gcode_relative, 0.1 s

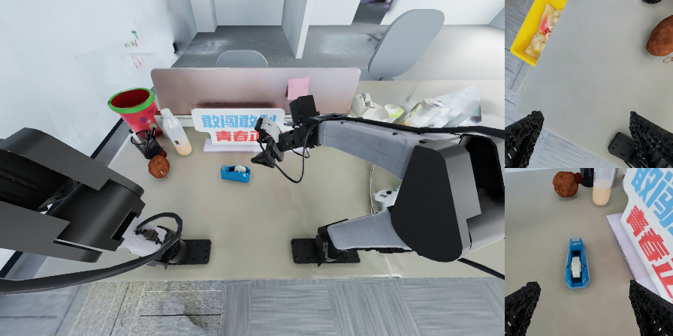R 292 -24 156, 20 79 -58, 97 -23 2, 92. L 97 473 192, 29 16 -94, 48 -88 0, 92. Camera -77 -4 558, 59 0 -81, -1 -100 0

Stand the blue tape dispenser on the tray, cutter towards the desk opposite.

T1 G91 G1 X-1.1 Y5.7 Z-4.2 A0.0 B0.1 C0.7 S92.8
T2 G91 G1 X0.0 Y0.0 Z0.0 A0.0 B0.0 C0.0 S93.2
